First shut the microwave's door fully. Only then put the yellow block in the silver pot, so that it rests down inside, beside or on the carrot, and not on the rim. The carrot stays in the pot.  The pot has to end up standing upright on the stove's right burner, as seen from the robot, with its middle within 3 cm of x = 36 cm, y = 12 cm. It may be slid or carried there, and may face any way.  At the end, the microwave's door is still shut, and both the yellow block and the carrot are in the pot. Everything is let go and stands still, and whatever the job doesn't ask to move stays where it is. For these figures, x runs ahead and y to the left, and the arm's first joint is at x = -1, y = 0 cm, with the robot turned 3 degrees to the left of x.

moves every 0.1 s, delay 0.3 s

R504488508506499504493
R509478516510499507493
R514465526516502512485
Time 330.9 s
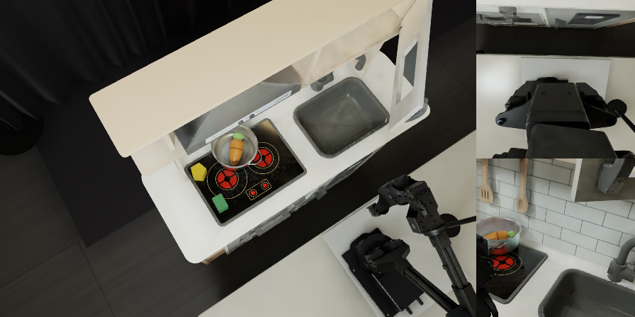C572 R584712287499600504417502444051

R519458531518503514488
R522456534519504514483
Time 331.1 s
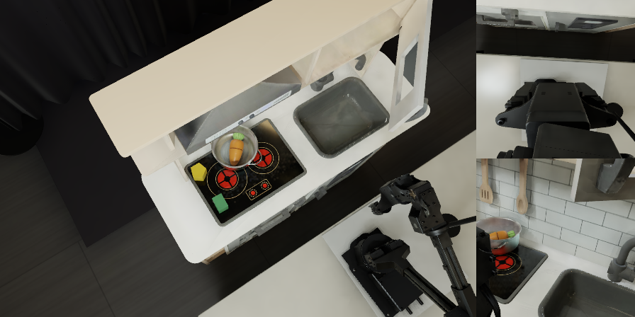C572 R585709288495599509420502440046

R523457536518505515489
R524458536517504516483
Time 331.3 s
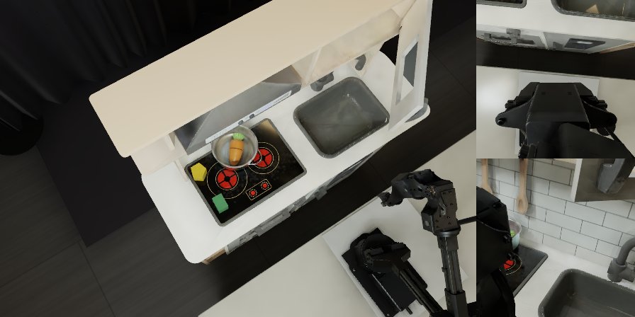C572 R587700293485596523422502438037

R526459536516503516488
R524461535515503516488
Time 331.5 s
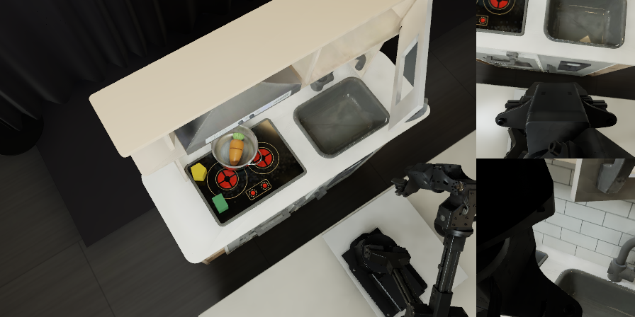C572 R589690299474589538423504437026

R521463533513501517493
R507472527509500513492
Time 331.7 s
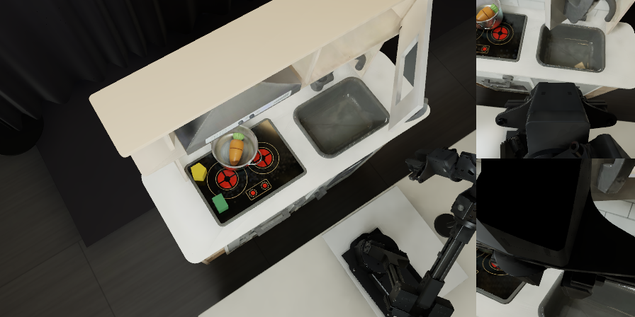C572 R592679306465578551422506437015

R495482523505500509500
R477490517504500507500
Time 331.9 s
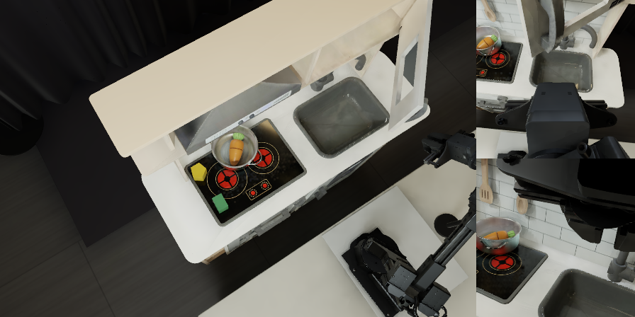C572 R595670313457566561422506438005

R465495512504499506500
R457500509503498504500
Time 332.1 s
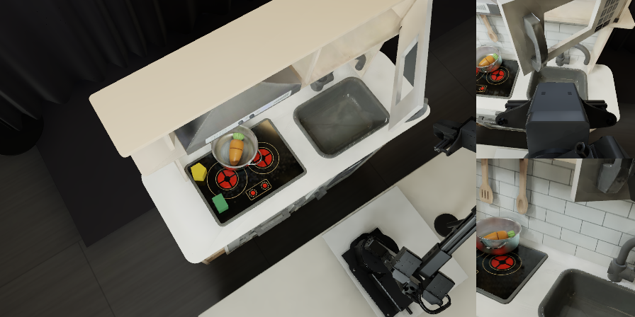C572 R596664317453559565421505439000

R454503507502499503500
R447503511
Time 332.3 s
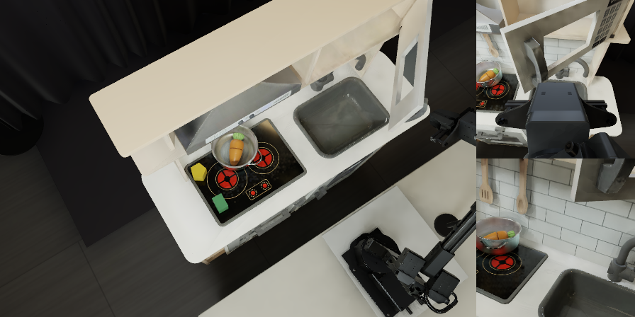C572 R591661321450553569420503440000

R441503514499498500500
R438504521498498499500
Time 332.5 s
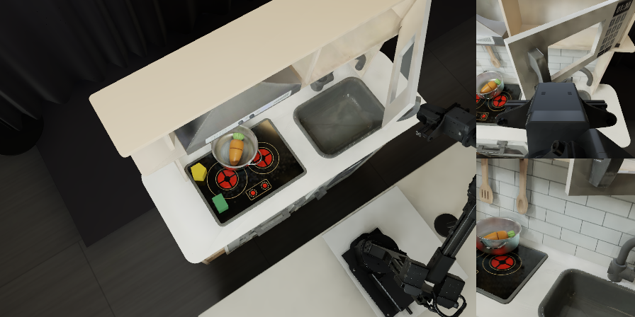C572 R584660323451548572418502442000

R436505527497497499500
R441508530497497498500
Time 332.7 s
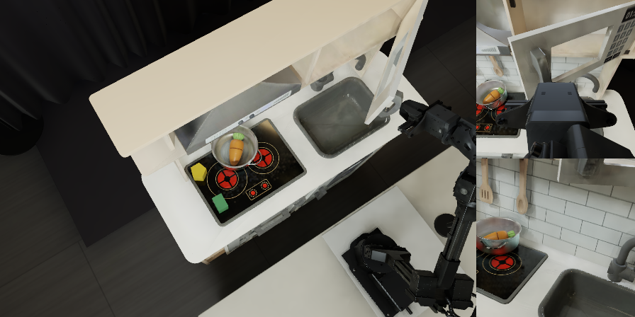C572 R576659324451546574417502444000

R449511532497499497500
R464510526497500498500
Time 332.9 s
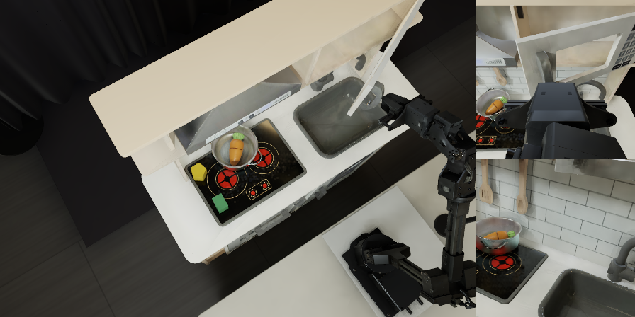C572 R567657328452545575416501446000

R474511521497499498500
R484510517497500498500
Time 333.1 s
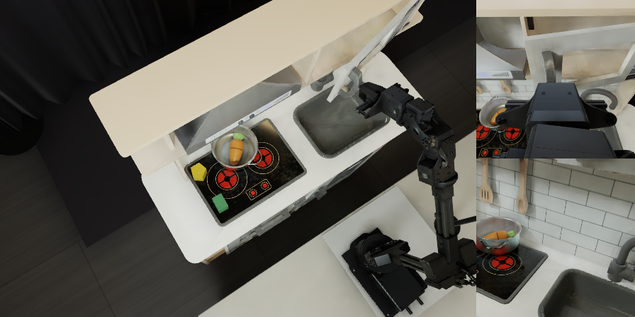C572 R557657333452546575416500446000

R488509514497500498500
R492510510498500497500
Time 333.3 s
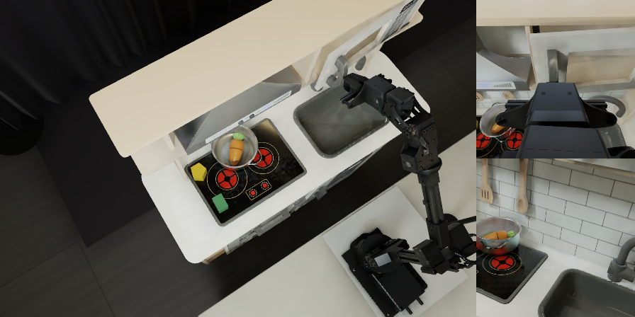C572 R551657337451546574416500445000

R495510506498500497500
R496510503497500497500
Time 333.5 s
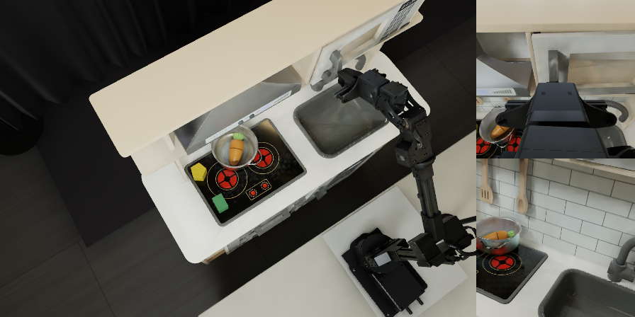C572 R549657340451545574416499445000

R496509503497501498500
R497509504498501498500
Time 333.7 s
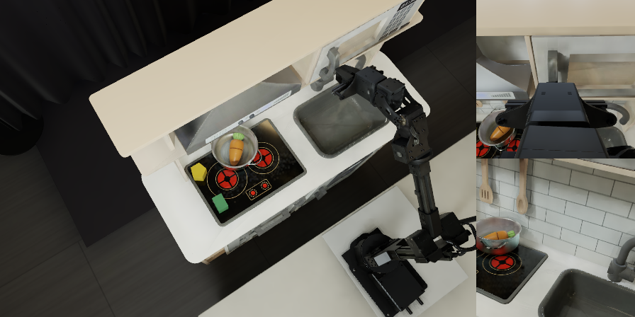C572 R549657341451545574416499445000

R496509503498500498500
R498507502
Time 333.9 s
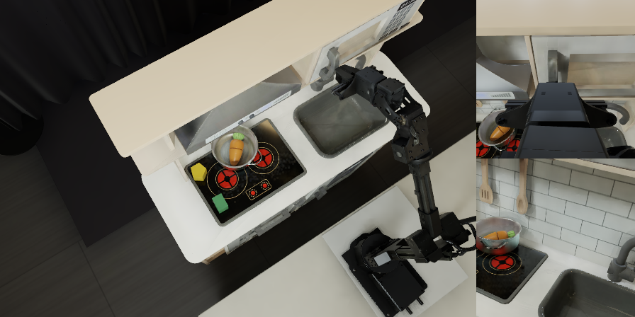C572 R549657341451545574416499445000

R499505501
R499504502
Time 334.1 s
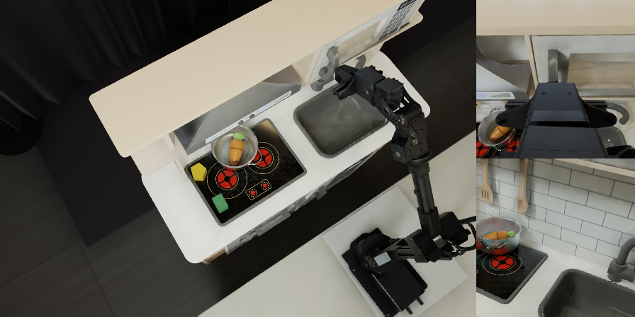C572 R548657341451546574416500445000

R499503501
R500502501
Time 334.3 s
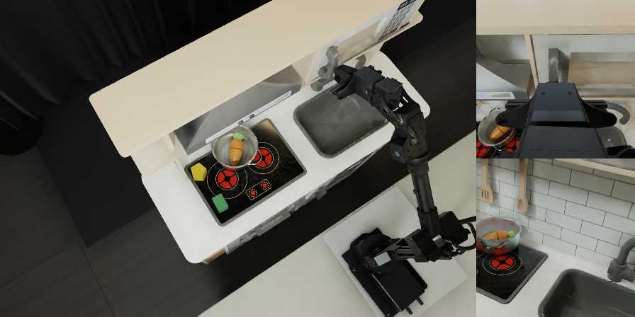C572 R548657341451546574416500445000

hold
R499502501
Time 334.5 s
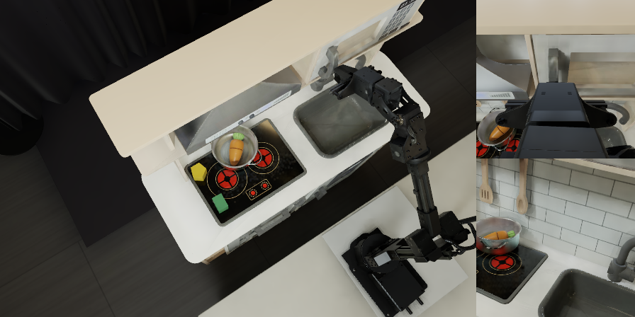C572 R548657341451546574416500445000

hold
R498501503
R497501505
R497501505
R495501507
R494501509
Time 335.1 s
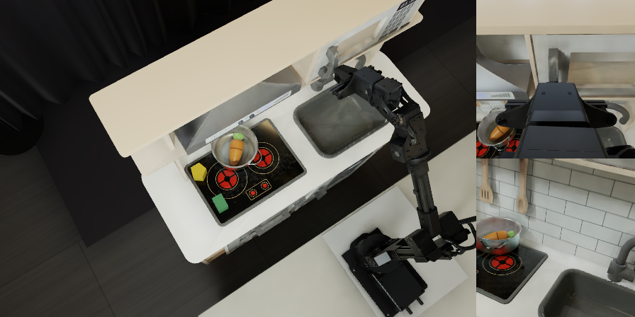C572 R548657341451546574416500445000

R500500500
R500500500
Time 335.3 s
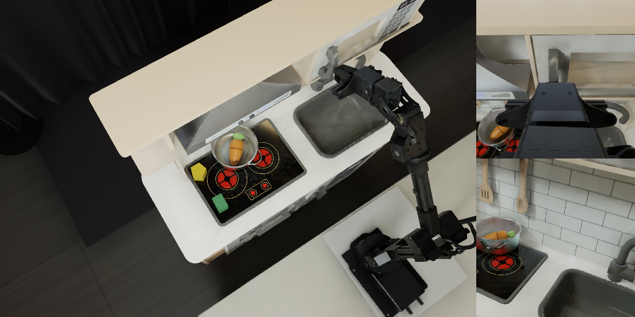C572 R548657341452546574416500445000

R498501502
R499501502
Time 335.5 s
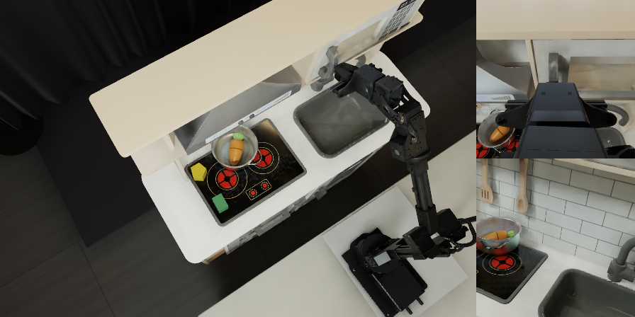C572 R548656342451545575416500445000

R499501502
R498501502
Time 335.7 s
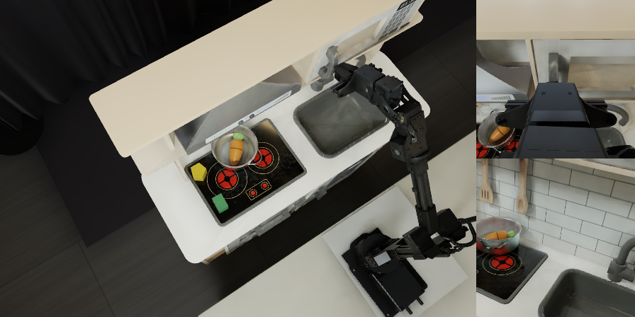C572 R548656342451546575416500445000

R499509488498496499514
R500517474496492498507
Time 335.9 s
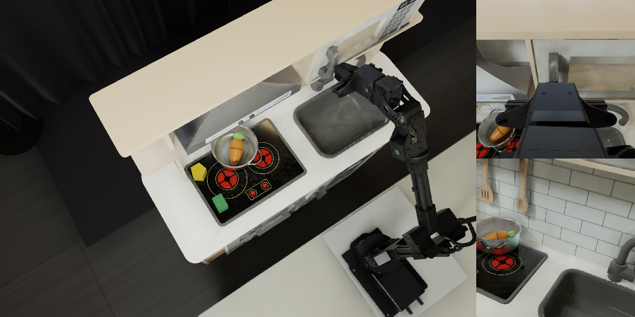C572 R548656342451546574416500445000

R485526461494486496510
R471524453495482497505
R457522453496480496513
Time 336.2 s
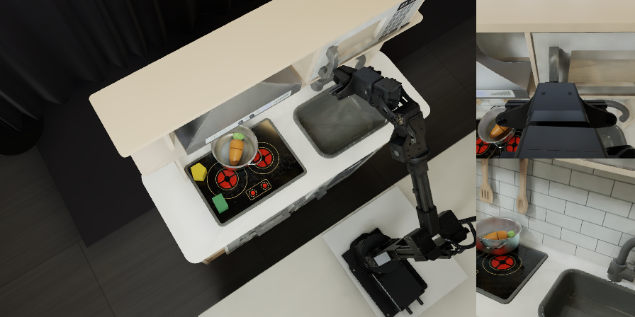C572 R548661340452551571417500444006

R451524458496480495509
R447526462496480495514
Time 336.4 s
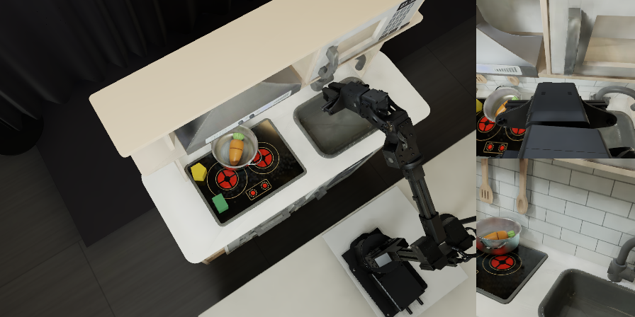C572 R544670335449558563422500437010

R447528464495481494510
R447531466495481492514
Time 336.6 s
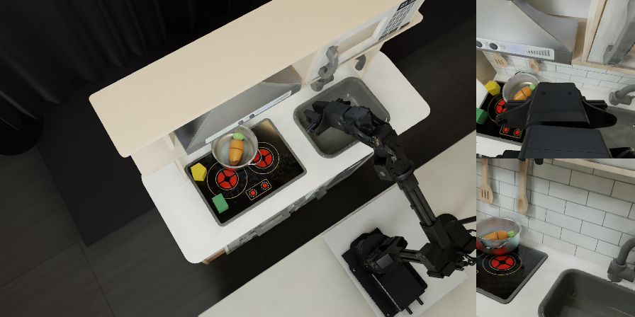C572 R535675326443563553432500427018

R446531466496481492509
R447533466496481491513
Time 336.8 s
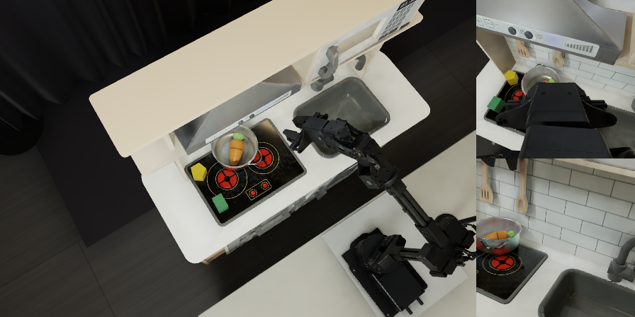C572 R525680319439566543442500418027

R447531466496481491509
R452538482497481491509
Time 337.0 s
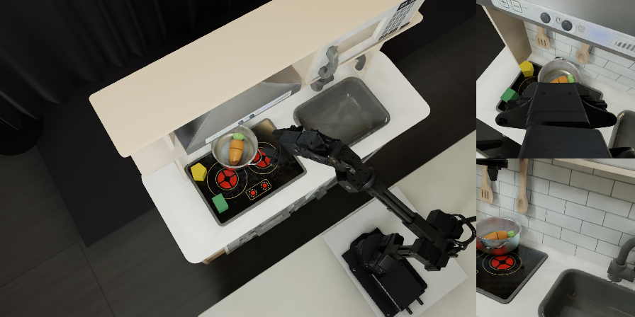C572 R515688313439572532452499412036

R457546497497481491500
R469546514496485491500
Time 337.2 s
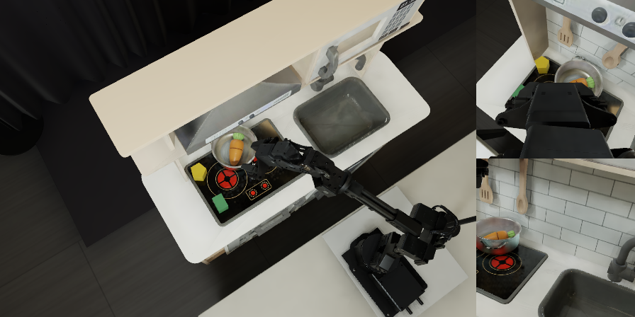C572 R505694307440576524463500407044

R479542524497487491500
R488528523498492495500
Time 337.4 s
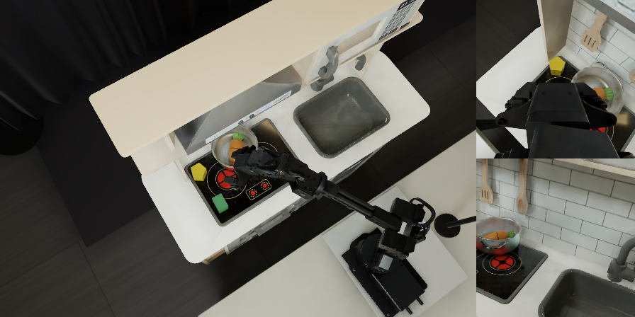C572 R495702304443580516476502403049

R494517520498496497500
R499504511
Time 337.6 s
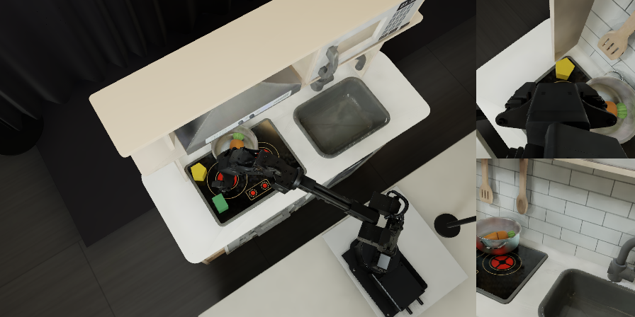C572 R489711305447585507489502401050

R500497505
R502494503
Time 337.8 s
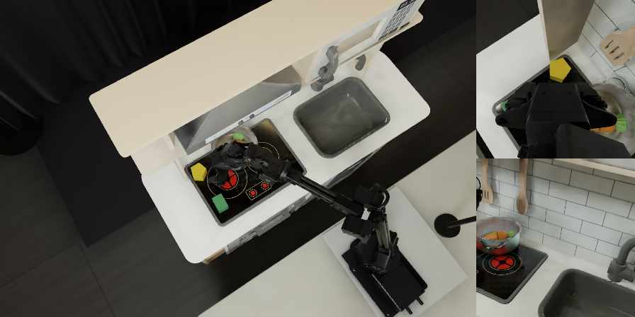C572 R486717310451587504494502400050

R502493503
R502493502
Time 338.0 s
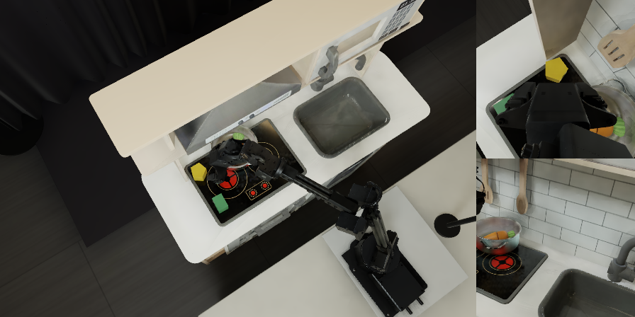C572 R486719311452588503495501400050

R502493503
R502494503
R502495502
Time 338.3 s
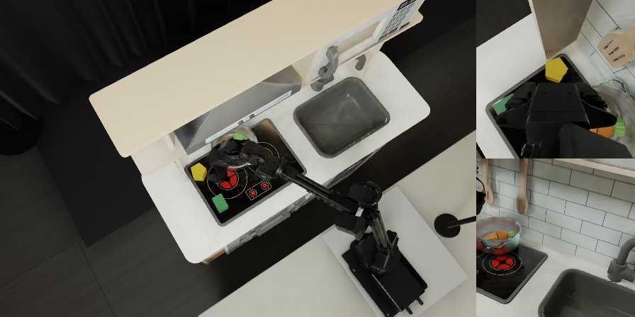C572 R486719311452588503495501400050

R501497500
hold
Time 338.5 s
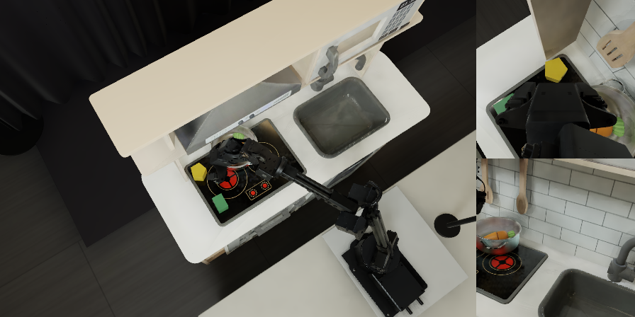C572 R486719312452587503495501400050

hold
hold
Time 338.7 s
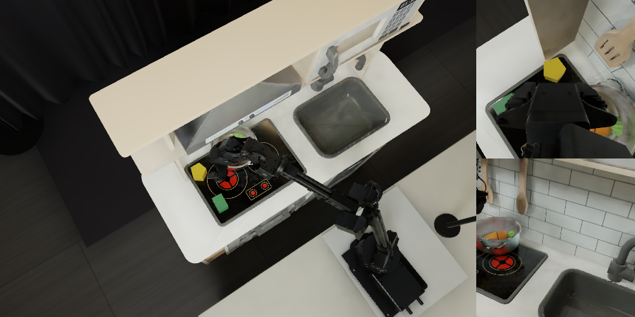C572 R486719312451587503495500400050

R491508501
R481516501
R474524501
R472534500
R479534498
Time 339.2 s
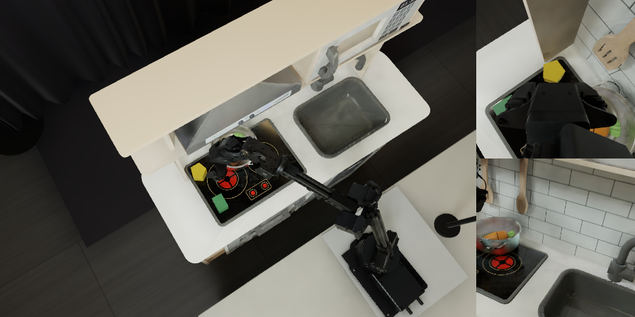C572 R485718313450586504495501400050

R487531497
R492522498
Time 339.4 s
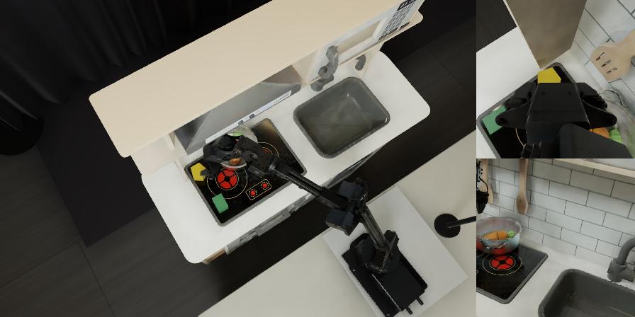C572 R480722315449586504494501400050

R494518498
R496515497
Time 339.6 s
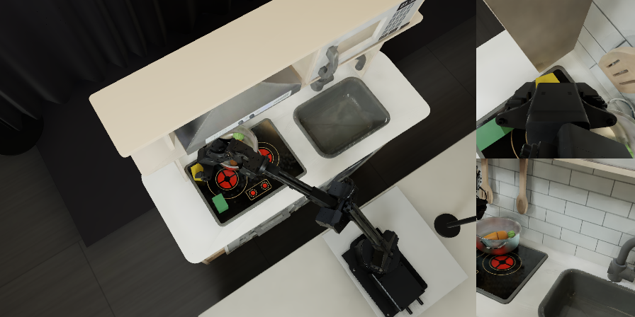C572 R477728315450587503495500400050

R497513497
R497510496
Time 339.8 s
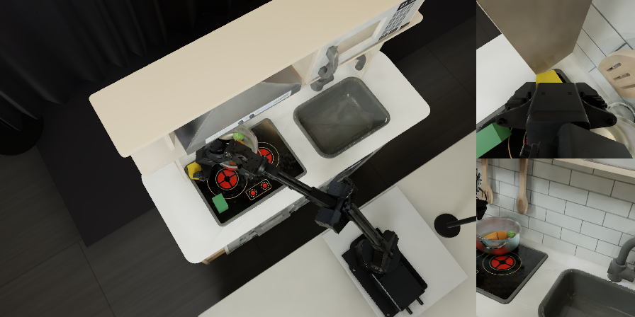C572 R476728315449586504494501400050

R498510497
R497510496
